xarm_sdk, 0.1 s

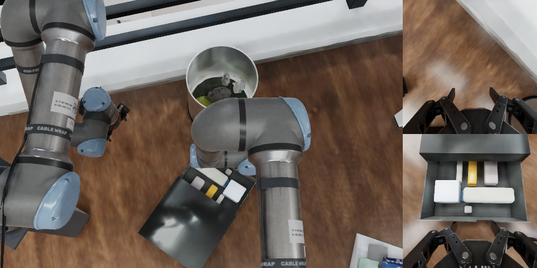R 468 -112 36, -25 3 -97, 8 100 1, 87. L 350 290 127, 0 -1 -100, 100 -9 0, 88. Camera 121 -185 1597, 24 13 -96, 49 -87 0
right.set_servo_cartesian([468.3, -111.8, 35.5, 179.5, -14.8, 175.5])
right.set_gripper_position(842)
left.set_servo_cartesian([349.7, 290.3, 127.2, 179.9, 0.3, 84.9])
left.set_gripper_position(850)

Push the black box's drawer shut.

right.set_servo_cartesian([444.5, -110.6, 32.5, 179.7, -15.0, 175.5])
right.set_gripper_position(846)
left.set_servo_cartesian([349.7, 290.2, 127.2, 180.0, 0.2, 84.9])
left.set_gripper_position(849)
